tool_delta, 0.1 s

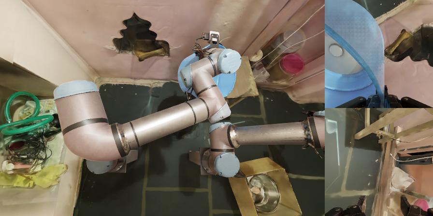R 955 1006 207, -8 79 61, -10 -61 78, 61. L 181 665 465, -11 76 64, -79 -46 41, 5. Camera 1626, -1 97 26, 100 1 0

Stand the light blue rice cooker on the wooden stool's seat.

R500500500500500500499 L426403487513487520495
